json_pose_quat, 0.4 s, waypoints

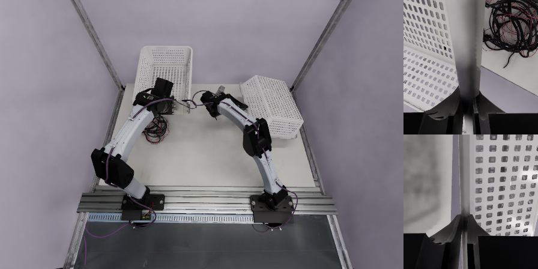R 449 -187 187, 57 -77 -29, 6 -31 95, 8. L 384 229 265, 60 0 -80, -80 1 -60, 8. Camera -174 28 972, 50 0 -87, 1 -100 0
{"right": {"position": [0.449, -0.187, 0.187], "rotation": [0.552, 0.778, 0.199, 0.225], "gripper": 0.008}, "left": {"position": [0.384, 0.229, 0.265], "rotation": [0.225, -0.669, 0.673, -0.220], "gripper": 0.008}}

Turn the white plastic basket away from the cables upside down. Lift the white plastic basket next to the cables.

{"right": {"position": [0.440, -0.197, 0.117], "rotation": [0.536, 0.806, 0.147, 0.204], "gripper": 0.003}, "left": {"gripper": 0.000}}
